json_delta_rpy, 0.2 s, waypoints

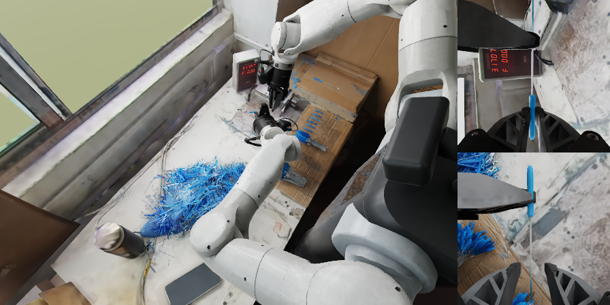R 355 -319 150, -12 36 -92, 66 -66 -35, 26. L 400 -259 148, 64 -64 -42, -30 30 -91, 4. Camera 171 270 833, 28 -42 -87, -83 -56 0

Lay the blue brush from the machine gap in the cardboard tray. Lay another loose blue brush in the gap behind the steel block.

{"right": {"position": {"x": -0.1, "y": -0.1, "z": 0.1}, "rotation": {"roll": 0.0, "pitch": 0.0, "yaw": 0.1}, "grip": 0.32}, "left": {"position": {"x": -0.9, "y": -2.4, "z": 3.1}, "rotation": {"roll": -0.1, "pitch": 0.0, "yaw": -0.1}, "grip": 0.00}}
